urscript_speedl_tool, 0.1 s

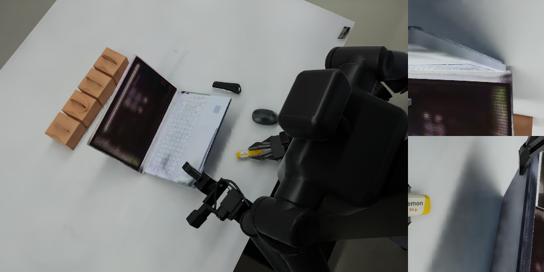R 186 1299 340, -91 41 -10, -12 0 99, 24. L -42 1193 253, -56 54 63, -55 -81 21, 63. Camera 1325, 0 95 30, 100 0 0

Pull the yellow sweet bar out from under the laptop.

speedl(in_tool([-0.006, -0.004, 0.001, 0.00, 0.00, 0.00]), a=5) # right
rq_move(129) # right
speedl(in_tool([0.000, 0.000, 0.000, 0.00, 0.00, 0.00]), a=5) # left
rq_move(106) # left
